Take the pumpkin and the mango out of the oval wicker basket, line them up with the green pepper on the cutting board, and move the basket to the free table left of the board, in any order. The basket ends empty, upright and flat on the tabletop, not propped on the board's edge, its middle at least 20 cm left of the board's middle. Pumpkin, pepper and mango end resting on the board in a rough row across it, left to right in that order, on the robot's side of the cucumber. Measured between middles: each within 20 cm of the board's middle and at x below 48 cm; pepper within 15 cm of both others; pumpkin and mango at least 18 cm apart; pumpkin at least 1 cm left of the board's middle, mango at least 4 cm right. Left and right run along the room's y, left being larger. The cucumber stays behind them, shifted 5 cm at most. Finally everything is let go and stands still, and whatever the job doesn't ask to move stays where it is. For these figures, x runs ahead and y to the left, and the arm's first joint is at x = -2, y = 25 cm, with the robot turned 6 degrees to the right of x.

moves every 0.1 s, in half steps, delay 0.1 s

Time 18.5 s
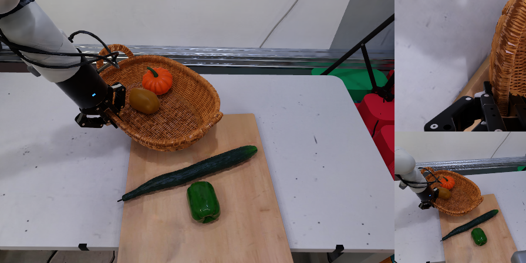C550 R451631367522595521571470564015e374504301

R430504505500518498490
R430504505500518498490
R432502504500516498490
R432502504498516498490
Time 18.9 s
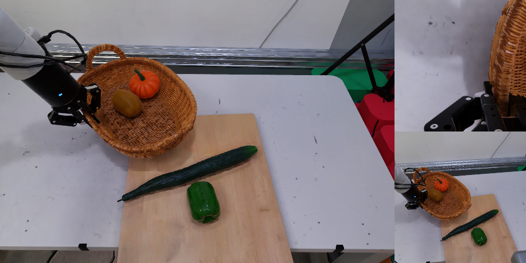C550 R436632368524595517579470553015e356514300

R432502506498518498490
R432502506500518498490
R432502506500518498490
R434502506500518498490
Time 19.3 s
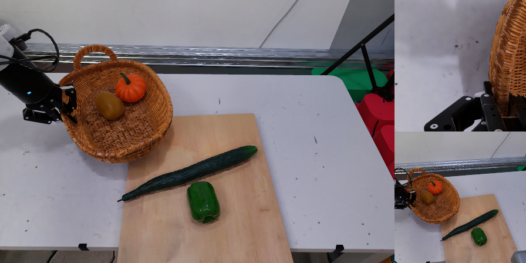C550 R422632369526596513586471542015e341526299

R432504506500516498490
R432504504500516498490
R432504504500514498490
R434506504500514498490
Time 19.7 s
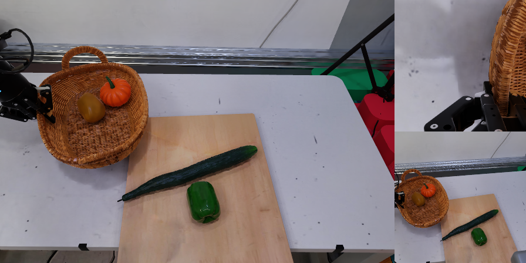C550 R407634370528596510591471530015e331537297

R436514506500518498490
R440518505498518498490
R464512502498510498490
R476516501500506498490
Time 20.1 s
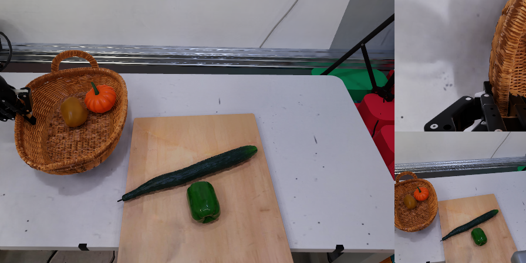C550 R394636371529596506594470519015e325547296

R478522499500508498490
R478524499498508498490
R484518500498506498490
R490512499
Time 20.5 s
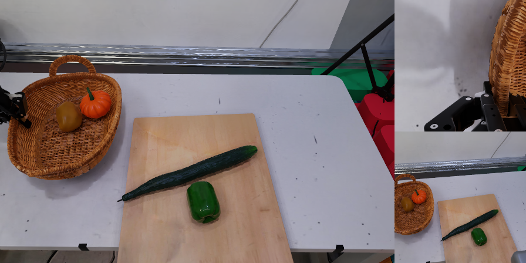C550 R390640372530595504594470513015e322552296

R496512499
R500512498
R502514498
R502512498
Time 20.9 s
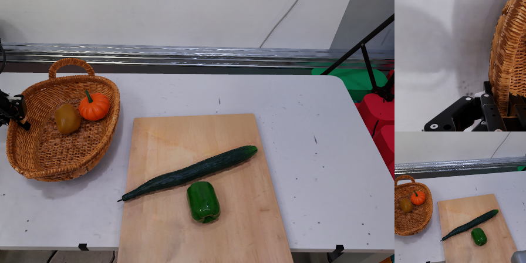C550 R388643372530595504594470513015e321555297

R502512498
R501512496
R501510496
R502506498
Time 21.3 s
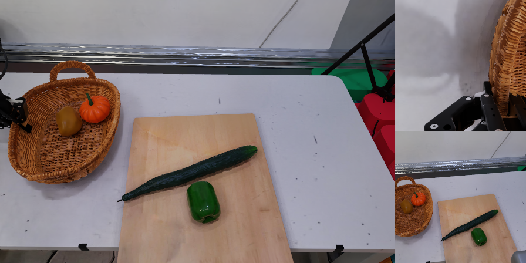C550 R388645372530595504594470513015e321556297

R504502498
R503500496
R501500496
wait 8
R500500500500502500525
R500500500500502500525
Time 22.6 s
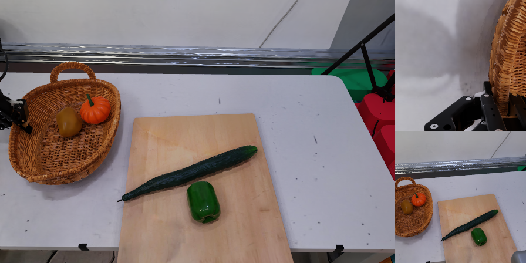C550 R388645371531595503594469513017e321556297

R500500500500500502521
R498504500500498502505
R490480499
R481454496
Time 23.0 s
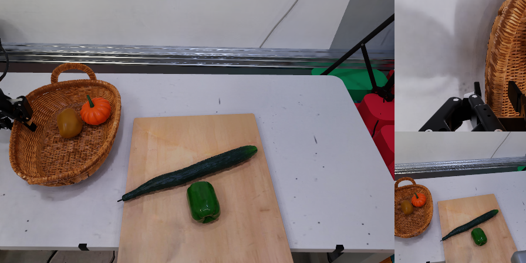C550 R389644371530595503594469513039e321555297

R482428504499492506500
R489420509497484512500
R514442518496484517500
R537466526494484517500
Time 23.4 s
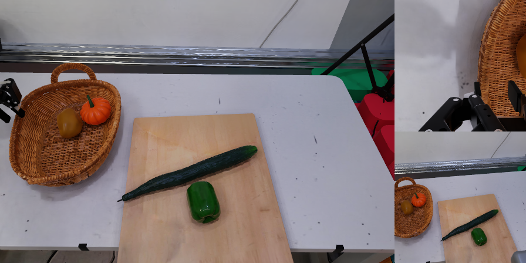C550 R387630373526596505594474520039e327544296

R550488528494488513500
R552494530495490511500
R554500532495490511500
R556500531496490513500
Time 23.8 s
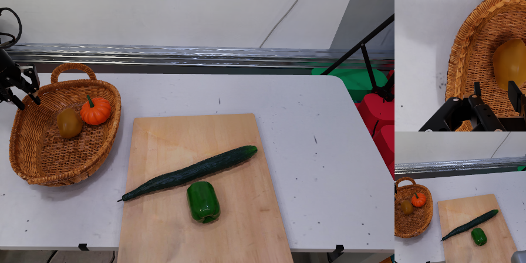C550 R398626379518598504594481529039e342529304

R556502531496488513500
R556500531496488513500
R556500531497490512500
R554500530497490510500
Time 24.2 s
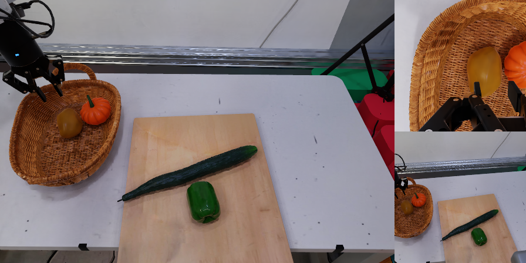C550 R410625385511599503592489538039e359520313

R532502518497494506500
R524504517497494506500
R526502517497492508500
R530502516499494508500
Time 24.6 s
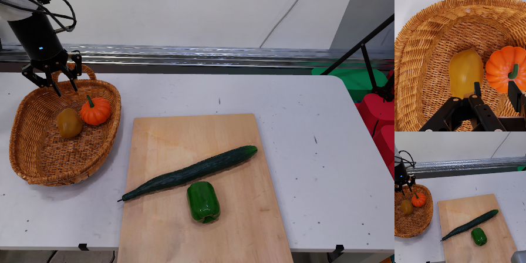C550 R417624389507600502590493542039e370517318

R522502513499496506500
R517502510
R513502508498496502500
R511502507
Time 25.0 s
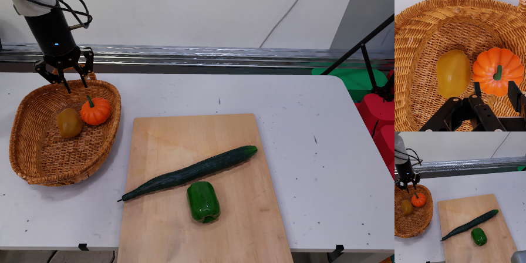C550 R423624392503600501589497545039e380516322

R509502507499498504500
R507502505
R507504505498498502500
R507504505498496502500
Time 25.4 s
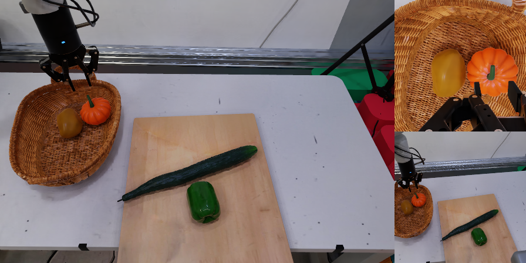C550 R426624393502600500588498547039e384516324

R505504505
hold
hold
hold
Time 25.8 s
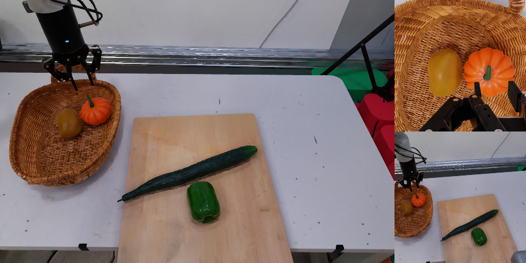C550 R427624394501600500588499548039e386516325

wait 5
R502518500
R502534500
R502542498500498500500
R500538498
R500532498
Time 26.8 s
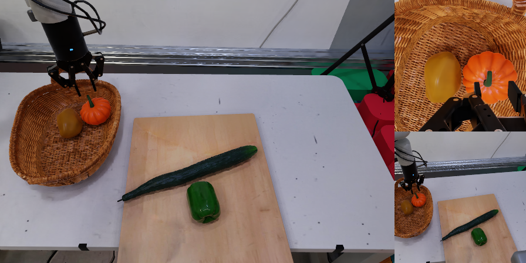C550 R427630394501600500587499549039e385517326

R500526498
R498514498
R498510498
R500512498
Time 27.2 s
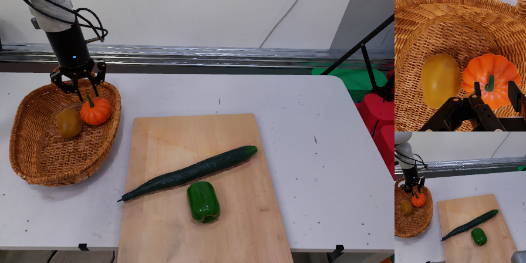C550 R427634394501600500587499549039e385518327

R500514498498498500500
R500514498
R500514500
R500514500
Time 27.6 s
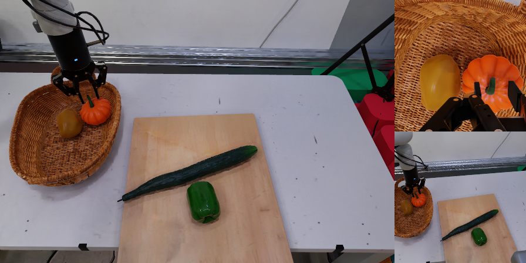C550 R427636394501600500587499550039e385519328

R498510498
R498504498
hold
hold
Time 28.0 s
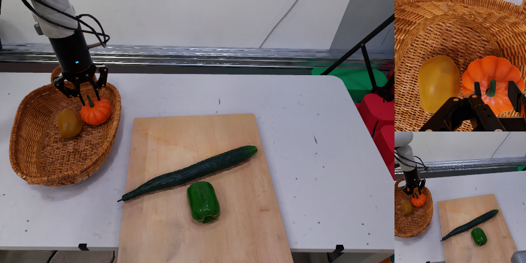C550 R427638394501600500587499550039e385520329

hold
R500500498500500500460
R500500498500500500460
R500500500500500500473
R500500500502500500492
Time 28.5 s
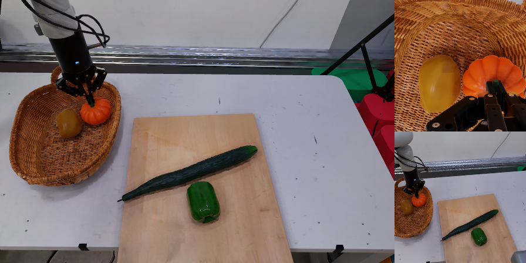C550 R427638394501600499587500550007e385519329

R500500500502500500494
R500500500500500500494
R500500500500500500494
R500478500
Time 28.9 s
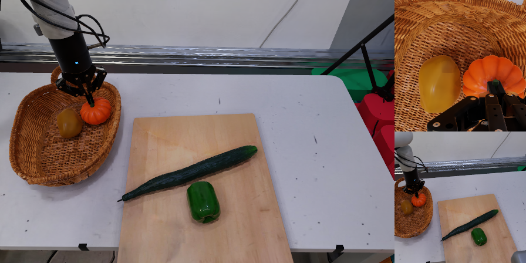C550 R427638394501600500587499550006e385519328

R500456500
R509428495
R516416486
R520430481
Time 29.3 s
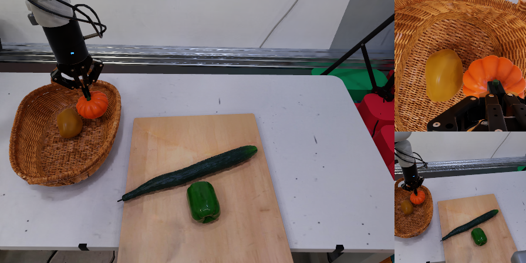C550 R427629392500600500587500550006e385517326

R520452479500500500494
R510478487
R506492497
hold
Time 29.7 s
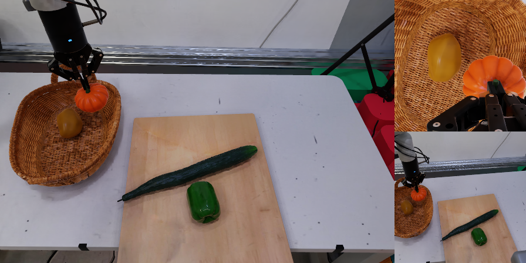C550 R430621389500600499587500550006e387513322

hold
R512490482498500502494
R524480465
R536480451498502502495
R538484447
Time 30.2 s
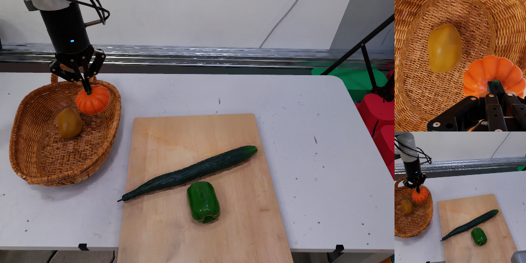C550 R433619385499600498586502550006e389511321

R539488443498500502495
R539488443497500504495
R540490445
R540492445498502502495
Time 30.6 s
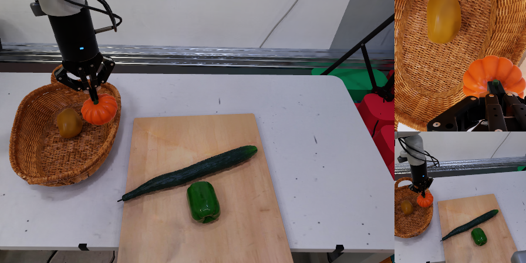C550 R441617373497600496586504551006e393507316

R537494443498502502495
R539496443
R539498443498502502495
R539500443497502504495
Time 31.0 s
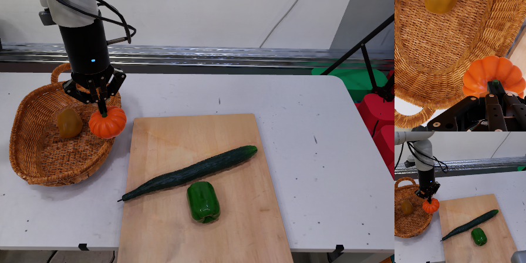C550 R449616362496600495586506550006e398503312

R537504443
R537506443498502502495
R537506443496502502495
R539506443
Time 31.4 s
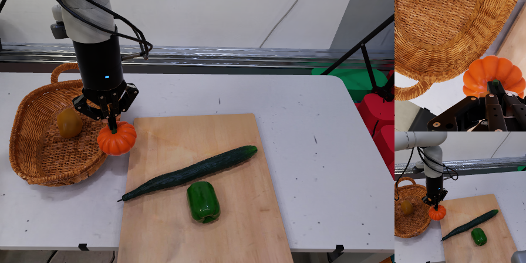C550 R456617350494600493586509550006e403500308

R537510443499500504495
R537512443
R538514445496502502495
R536514445
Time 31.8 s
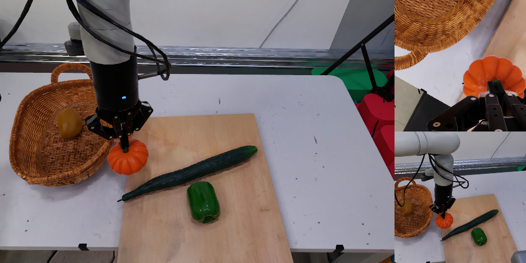C550 R464619339492599491586512550006e410498304

R536518445498500502495
R535520443499500504495
R536522445497502504495
R534524449
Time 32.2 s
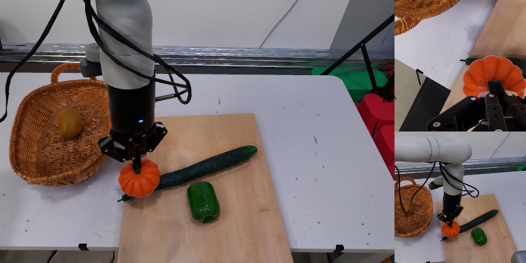C550 R472623328490599489586514550006e417497301

R520518467
R515518476
R515522478498500502495
R513524476
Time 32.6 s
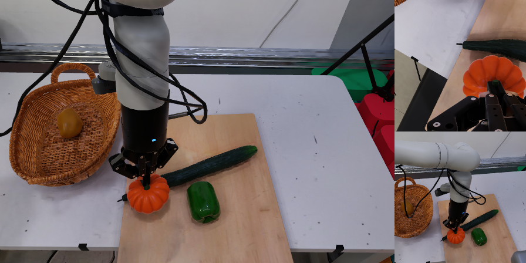C550 R476626321489599488586515549006e423497300

R510522481
R506518487
R503516492
R501516496
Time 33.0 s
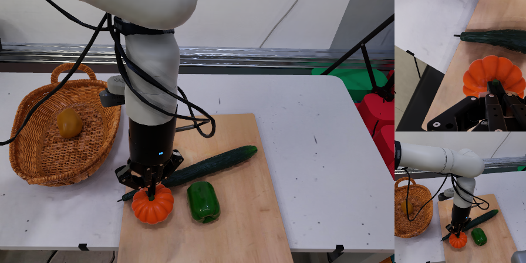C550 R478630318489599488586516549006e426497300

R500514496
R500514496
R500512498
R500512498
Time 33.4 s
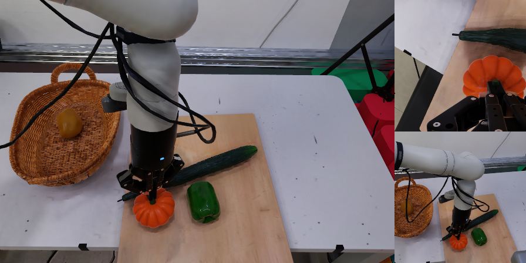C550 R479633318489599488586516549006e427497300

R500508498
R500504498
hold
hold
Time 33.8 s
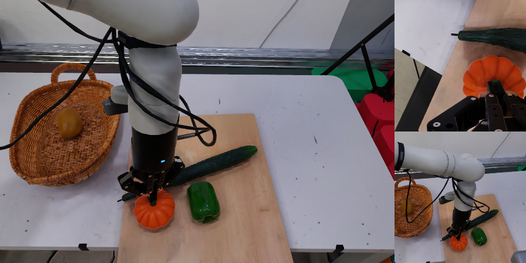C550 R479634317488599488586516549006e428498301

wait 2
R498500500500500500540
R498500500500500500540
R500500500500500500540
R500500502500500500540
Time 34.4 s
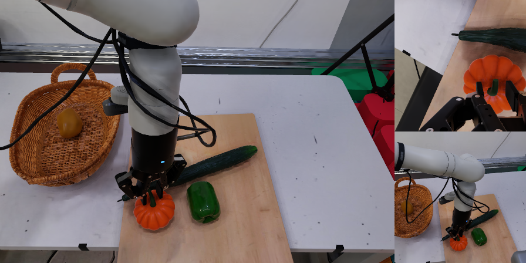C550 R479634317488599487586516549040e428498301

R499478508500500500540
R500454514502502498528
R484460530503502496512
R463476545
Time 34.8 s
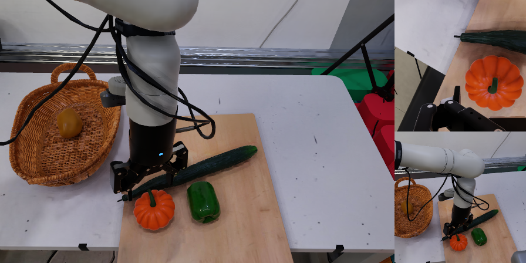C550 R478630319489599488586516548086e425497301

R450494550502502498500
R450500548
R449502546503500496500
R448504549
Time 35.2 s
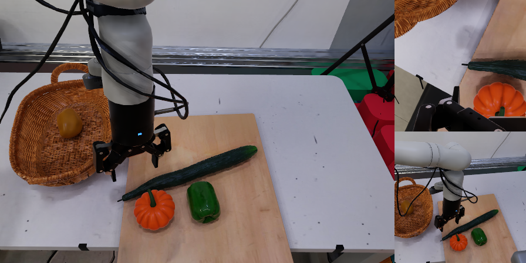C550 R468628329490599490587514547087e416498303

R447502547501502496500
R449504546501502496500
R447504547503502496500
R449504546
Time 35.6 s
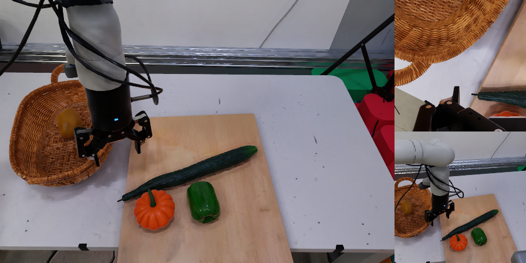C550 R458629339492599492588511545087e405500307

R449502546502502498500
R450504548502502498500
R448504549501500496500
R448504549503500496500
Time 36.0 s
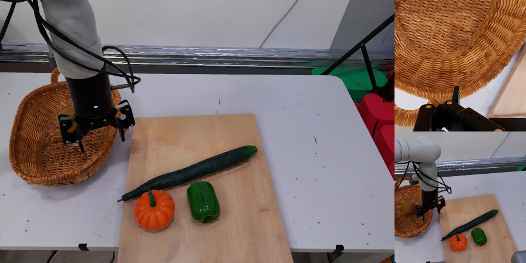C550 R447630348493600494590509544087e395502309

R450504548
R450502548503502496500
R450504550
R448504549501500496500
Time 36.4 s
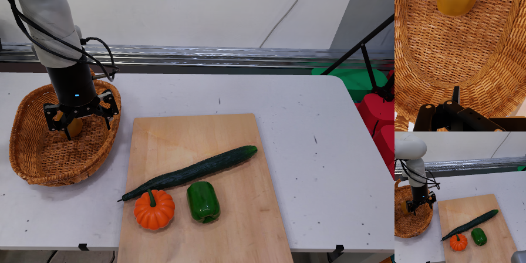C550 R436631358495600496590506542087e385506312

R450504548501502496500
R447504547
R450504548503500496500
R451506546
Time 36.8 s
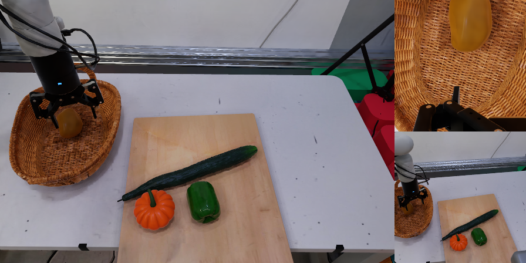C550 R426632368498600497591503541087e377511314

R469504530
R475502525502500498500
R471502526
R469502526
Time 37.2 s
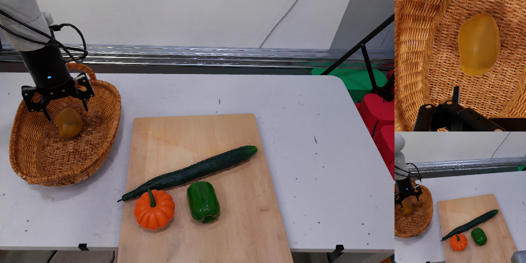C550 R419633374499600499591501540087e372514316

R478502521502500498500
R484502516
R486500514
R488500514
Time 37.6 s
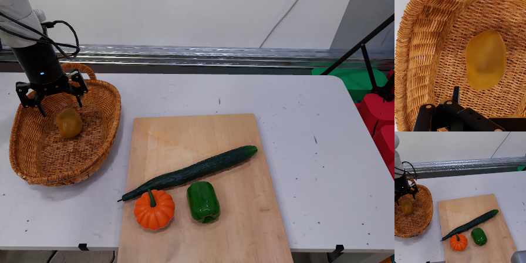C550 R415633378500600499592500540087e369516316

R489502509
R491502509500502500500
R491500509
R489500509
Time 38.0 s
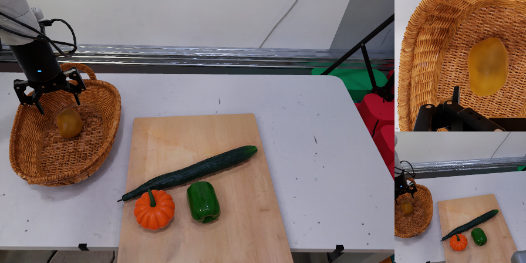C550 R413633380500600500592500539087e368517317

R493500507
R496502502
hold
hold
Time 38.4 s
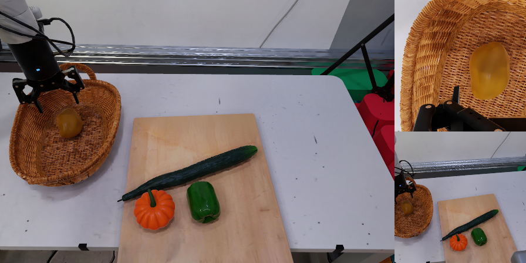C550 R412633381500600500592500539087e367518317

hold
R498522502502498498500
R500544504
R500552500
R502544500498498500500
R500536500
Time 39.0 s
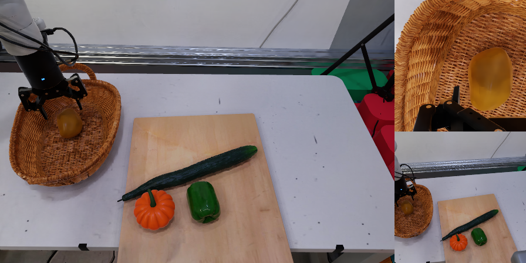C550 R412641382501600500591499540087e366520319

R500528502
R500524500
R500520500
R500516500500498500500
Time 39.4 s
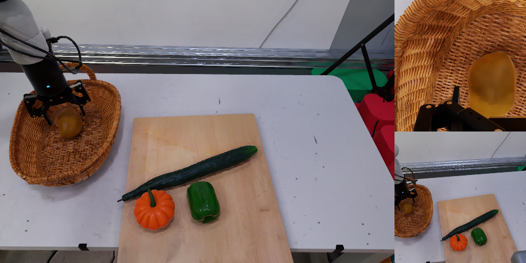C550 R412646382501600500591499541087e366522321

R500512500
R500512500
R500512500
R500514500
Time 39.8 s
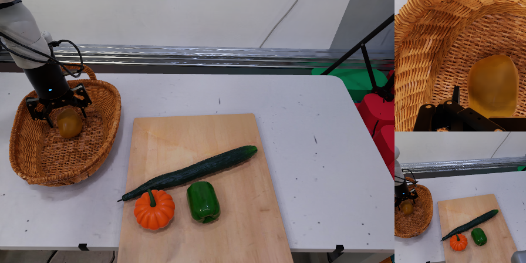C550 R412649382501600500591499542087e367523322

R500510500
R498504498
hold
hold
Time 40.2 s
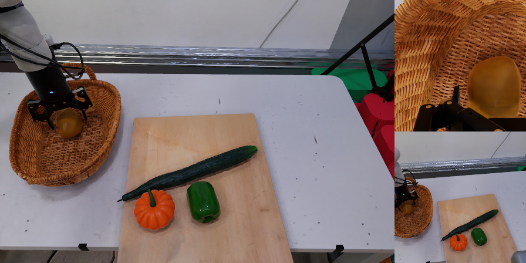C550 R412651382501600500591499542087e367523323

hold
hold
R500500502500498500460
R500500500500498500460
R500500500500500500460
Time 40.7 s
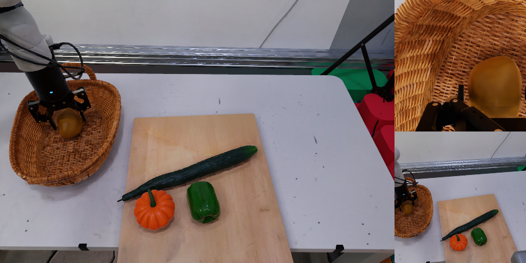C550 R412651382501600500591499542068e366523323

R502500500500500500460
R502500500500500500460
R500500500500500500460
R502480500
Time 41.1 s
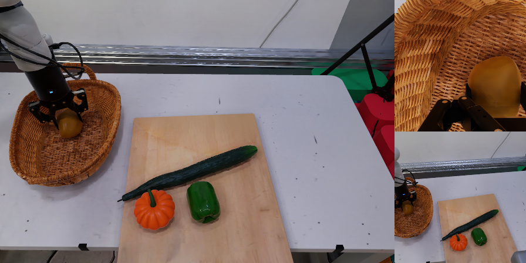C550 R412650382501600500591499543060e367523322

R502460500
R514436498
R522424495
R527438493
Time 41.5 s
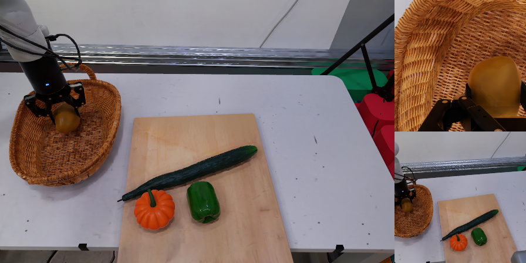C550 R413642381501600499590500543060e367520320

R529458492
R517480494
R506492501
R500498502
